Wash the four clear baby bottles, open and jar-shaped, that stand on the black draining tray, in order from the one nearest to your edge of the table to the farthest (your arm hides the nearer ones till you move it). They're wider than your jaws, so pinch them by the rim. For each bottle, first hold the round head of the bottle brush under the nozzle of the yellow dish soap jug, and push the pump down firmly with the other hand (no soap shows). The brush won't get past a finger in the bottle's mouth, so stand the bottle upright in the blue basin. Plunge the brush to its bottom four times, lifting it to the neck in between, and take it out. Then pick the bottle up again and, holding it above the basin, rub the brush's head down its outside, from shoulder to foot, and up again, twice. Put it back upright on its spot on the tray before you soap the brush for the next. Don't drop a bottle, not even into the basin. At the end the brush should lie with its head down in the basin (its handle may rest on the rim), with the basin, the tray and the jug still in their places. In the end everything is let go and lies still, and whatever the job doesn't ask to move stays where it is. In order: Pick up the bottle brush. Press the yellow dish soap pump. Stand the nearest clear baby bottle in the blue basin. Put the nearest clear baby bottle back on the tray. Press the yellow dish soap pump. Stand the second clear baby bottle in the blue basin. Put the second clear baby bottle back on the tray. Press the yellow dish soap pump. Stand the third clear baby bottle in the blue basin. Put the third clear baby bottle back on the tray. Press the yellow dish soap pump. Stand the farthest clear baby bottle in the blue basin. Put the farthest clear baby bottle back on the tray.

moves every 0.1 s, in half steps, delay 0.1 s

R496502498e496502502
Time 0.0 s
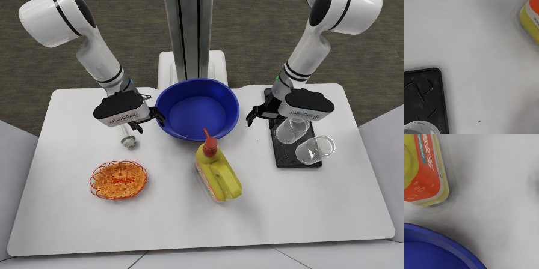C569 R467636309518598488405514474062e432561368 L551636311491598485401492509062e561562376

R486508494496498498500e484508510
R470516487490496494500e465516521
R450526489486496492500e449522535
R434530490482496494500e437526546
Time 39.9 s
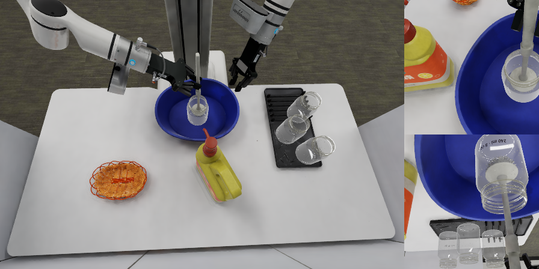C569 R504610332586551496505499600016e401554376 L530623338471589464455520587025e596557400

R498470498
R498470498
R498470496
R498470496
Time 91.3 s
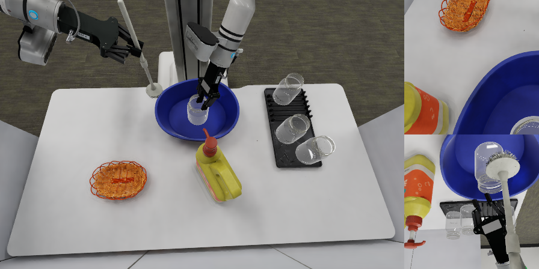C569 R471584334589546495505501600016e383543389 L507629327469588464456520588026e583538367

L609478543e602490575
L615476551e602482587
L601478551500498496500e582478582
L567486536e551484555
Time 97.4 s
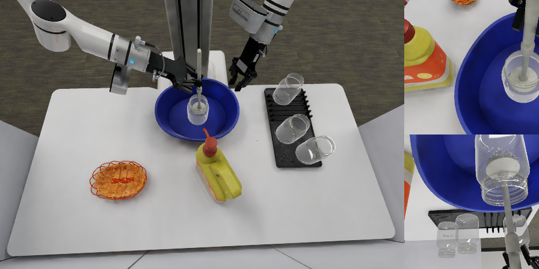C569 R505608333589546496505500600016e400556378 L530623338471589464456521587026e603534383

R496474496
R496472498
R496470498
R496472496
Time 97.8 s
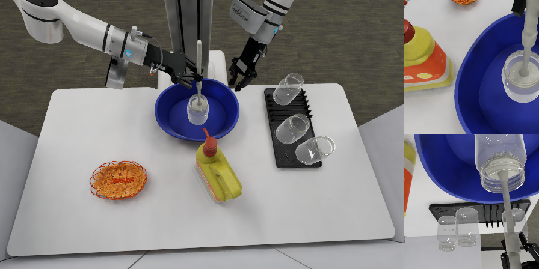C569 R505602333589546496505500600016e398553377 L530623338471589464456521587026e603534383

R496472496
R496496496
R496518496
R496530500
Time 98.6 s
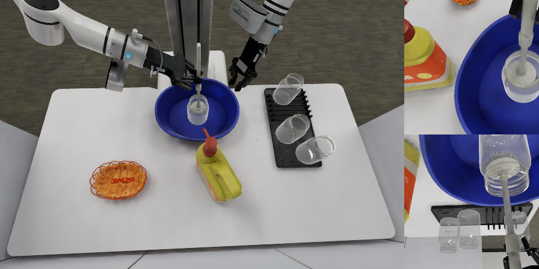C569 R504607332588547495504502600016e400555377 L530623338471589464456521587026e603534383

R500528502
R500528502
R498528502
R498530502
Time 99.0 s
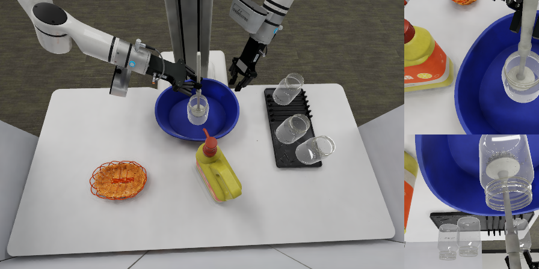C569 R504612332588547495504502600016e402557378 L530623338471589464456521587026e603534383

R500530502
R500530502
R500528502
R498528502
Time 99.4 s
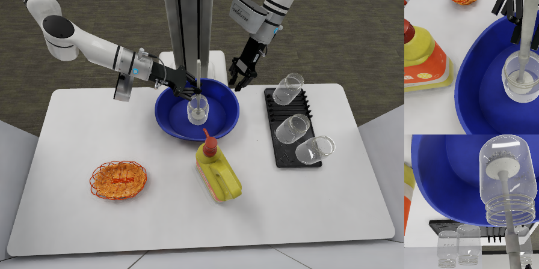C569 R505618332588547495504502600016e405560378 L530623338471589464456521587026e603534383

R500518502
R500508502
R498490502
R496478502
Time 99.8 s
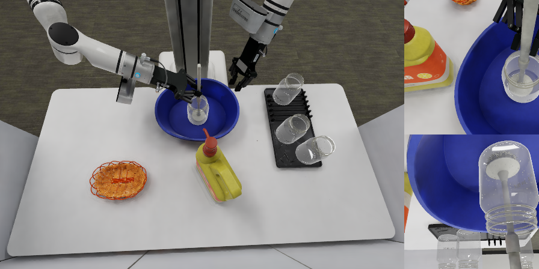C569 R505620333589546496504500600016e406561379 L530623338471589464456521587026e603534383

R494474498
R492476498
R494474498
R494474498
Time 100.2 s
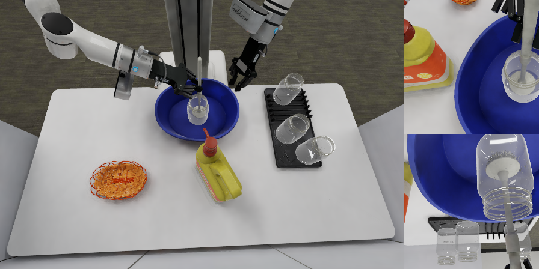C569 R505614333589546496505500600016e403558378 L530623338471589464456521587026e603534383

R494474498
R494472498
R496472498
R496474498
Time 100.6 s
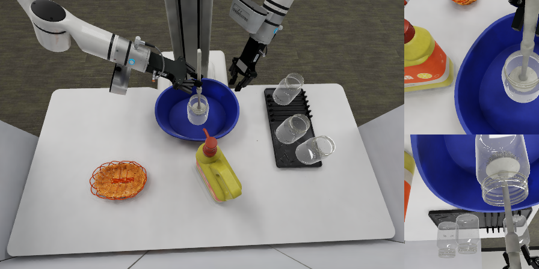C569 R505608333589546496505500600016e400556377 L530623338471589464456521587026e603534383

R496472498
R494472498
R496472496
R496472496
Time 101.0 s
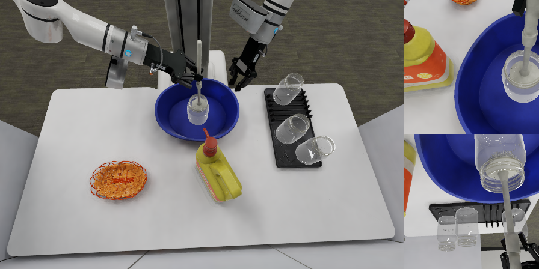C569 R505602333589546496505500600016e398553377 L530623338471589464456521587026e603534383

R496472496
R494496496
R496518496
R498530500
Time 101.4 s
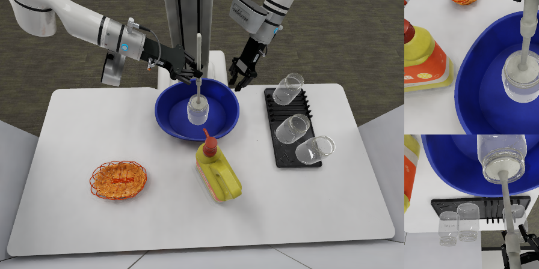C569 R505600332588547495505502600016e397552376 L530623338471589464456521587026e603534383

R498532504
R498532502
R498532502
R498532504
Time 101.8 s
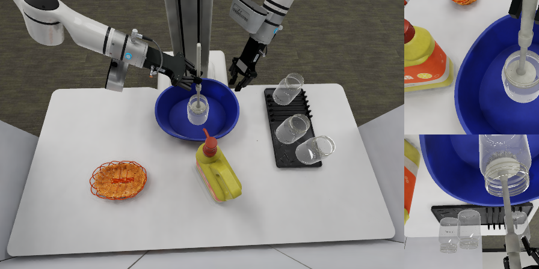C569 R505606332588547495504502600016e400555377 L530623338471589464456521587026e603534383

R498528504
R500528502
R500530502
R498530502
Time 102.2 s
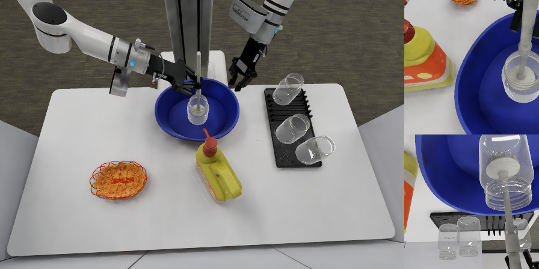C569 R505612332588547495504502600016e402557378 L530623338471589464456521587026e603534383

R498530502
R500530502
R500530502
R500528502
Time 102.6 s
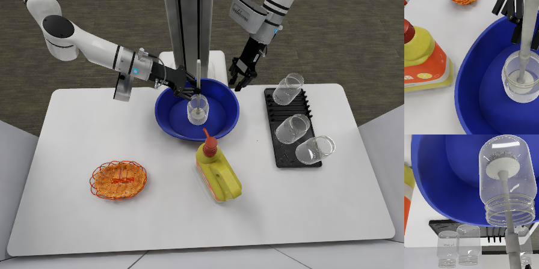C569 R504618332588547495504502600016e405560378 L530623338471589464456521587026e603534383

R500516502
R500506502
R498490500
R498478500
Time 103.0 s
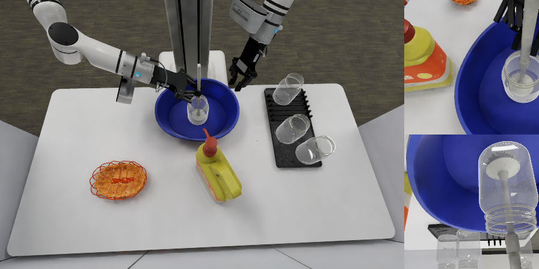C569 R505620333589546496505500600016e406561379 L530623338471589464456521587026e603534383

R494472498
R492474498
R494474498
R494474498
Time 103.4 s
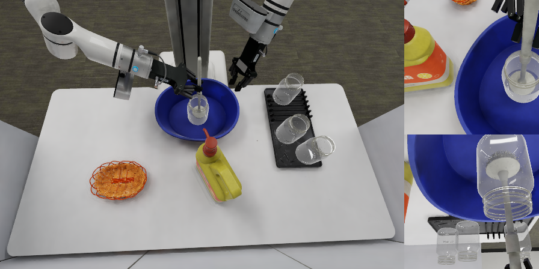C569 R505614333589546496505500600016e403558378 L530623338471589464456521587026e603534383

R494474498
R494474498
R496474498
R496472498
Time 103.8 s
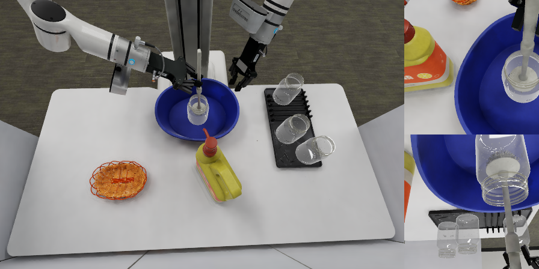C569 R505608333589546496505500600016e400556377 L530623338471589464456521587026e603534383

R496472498
R494472498
R496472498
R496472496
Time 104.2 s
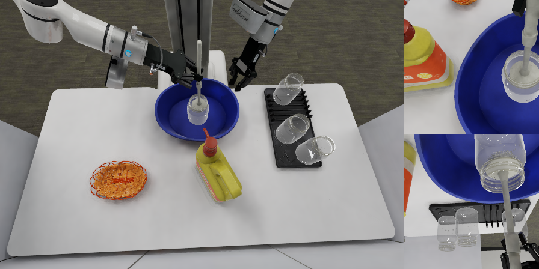C569 R505602333589546496505500600016e398553377 L530623338471589464456521587026e603534383

R496472496
R496496496
R496520496
R496530498
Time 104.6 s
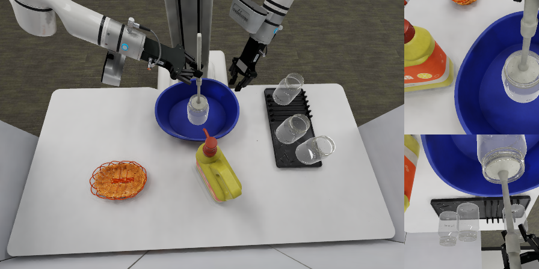C569 R505600332588546495505502600016e397552376 L530623338471589464456521587026e603534383

R498532504
R498532502
R498532502
R498530502
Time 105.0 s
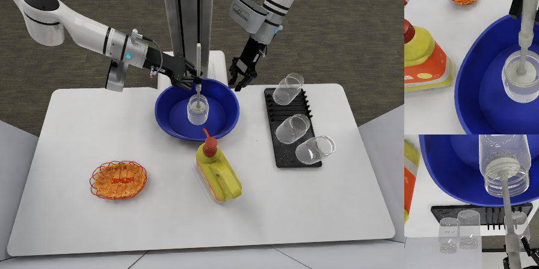C569 R504607332588547495504502600016e400555377 L530623338471589464456521587026e603534383

R500526504
R500528502
R498530502
R498530502
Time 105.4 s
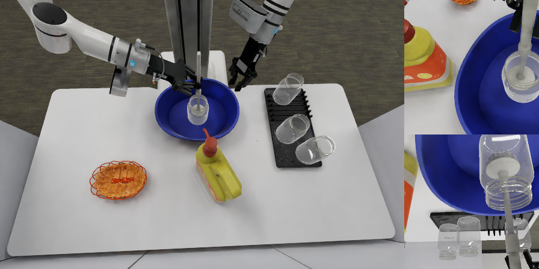C569 R504612332588547495504502600016e402557378 L530623338471589464456521587026e603534383

R500530502
R500530502
R500528502
R498528502
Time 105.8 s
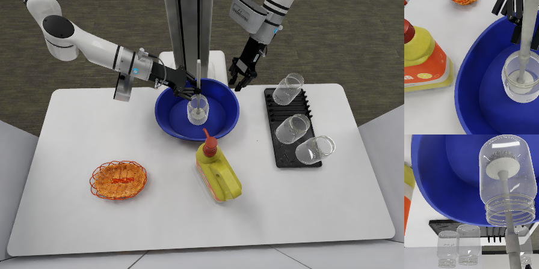C569 R505618332588547495504502600016e405560378 L530623338471589464456521587026e603534383

R498518502
R500508502
R500490502
R498478502
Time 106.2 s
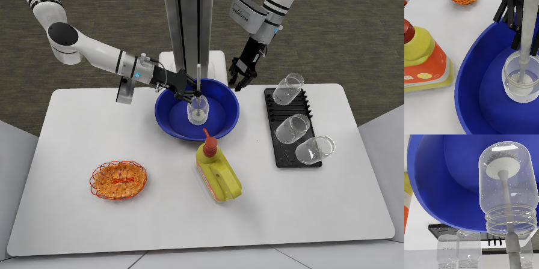C569 R505620333589546496504500600016e406561379 L530623338471589464456521587026e603534383

R494472498
R492476498
R494476498
R494474498
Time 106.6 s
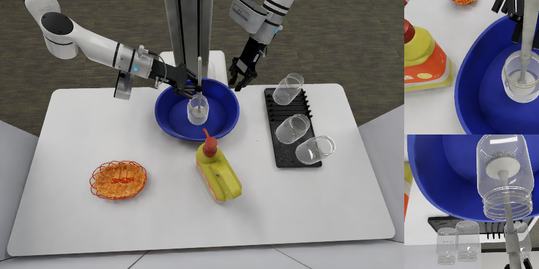C569 R505614333589546496505500600016e403558378 L530623338471589464456521587026e603534383

R494472498
R494472498
R494474498
R494474498
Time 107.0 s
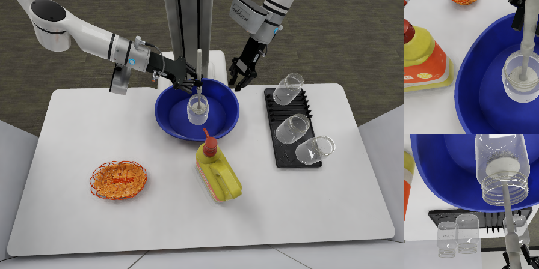C569 R505608333589546496505500600016e400556377 L530623338471589464456521587026e603534383

R496472498
R496472496
R496472496
R496472496
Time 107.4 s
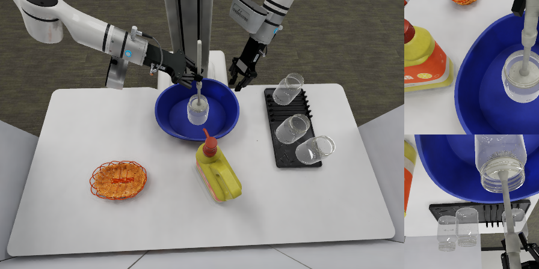C569 R505602333589546496505500600016e398553376 L530623338471589464456521587026e603534383

R496472496
R496472496
R496470496
R496470496
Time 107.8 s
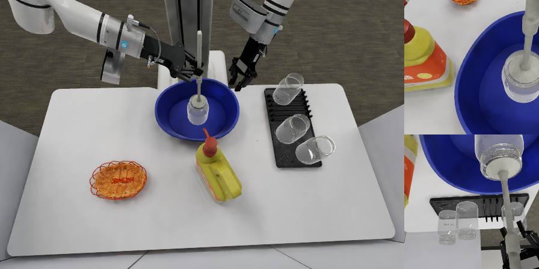C569 R505596333589546496505500600016e396549375 L530623338471589464456521587026e603534383

R496472496
R496472498
R496470498
R496468496
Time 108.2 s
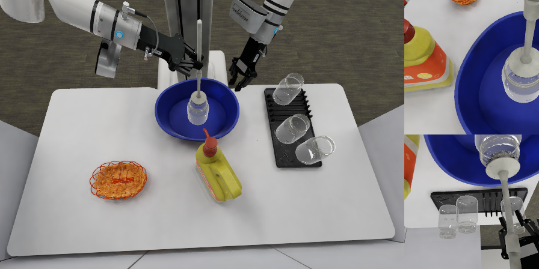C569 R505590333588546496504500600016e394546374 L530623338471589464456521587026e603534383

R496470496
R498482496
R498494498
hold
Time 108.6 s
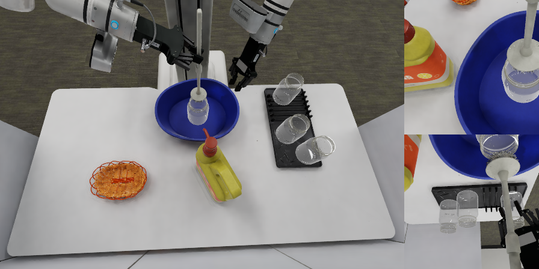C569 R505586333588546496504501600016e393543373 L530623338471589464456521587026e603534383

R496500498
R496500496
R496500498
hold
hold
